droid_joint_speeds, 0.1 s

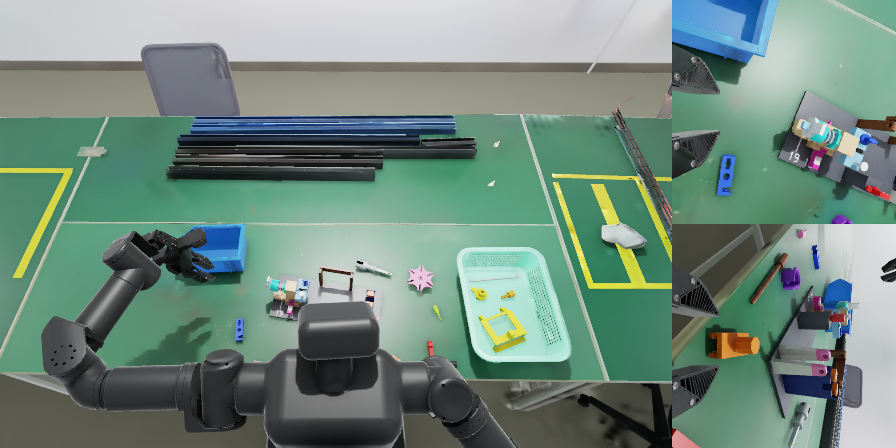R joints 53 -36 6 -77 -18 -62 30, 120 -253 31, 66 70 -27, 73 -68 3, 46. L joints 135 88 132 -108 30 24 -68, 389 401 233, 10 -41 -91, -97 -26 1, 35. Camera -161 -12 1384, 54 1 -84, 1 -100 -1

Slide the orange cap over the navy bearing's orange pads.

[-0.05, -0.03, 0.00, -0.24, 0.11, 0.28, -0.06, 0.56, 0.01, 0.00, 0.00, 0.00, 0.00, 0.00, 0.01, 0.66]
